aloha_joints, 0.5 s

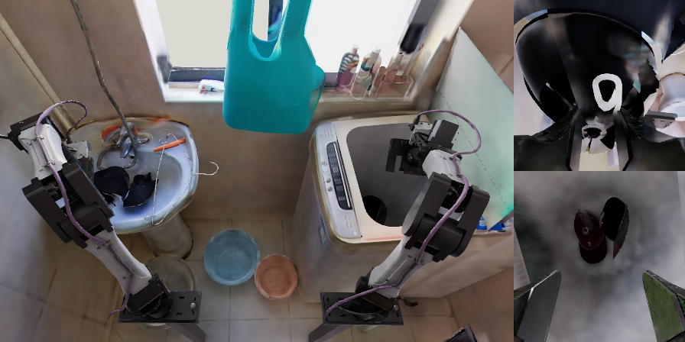R joints -28 102 72 -22 -12 -16, 402 -451 885, 64 -9 -76, -14 -99 1, 87. L joints 39 112 102 -81 2 26, 253 491 923, 1 -2 -100, 24 -97 3, 31. Camera -160 24 1664, 57 -1 -82, 1 -100 1
[0.688, 1.954, 1.784, -1.406, 0.027, 0.446, 0.35, -0.482, 1.774, 1.264, -0.391, -0.217, -0.276, 1.00]

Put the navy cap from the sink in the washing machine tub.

[0.654, 1.750, 1.690, -1.331, 0.212, 0.612, 0.00, -0.482, 1.665, 1.433, -0.639, -0.295, -0.279, 1.00]
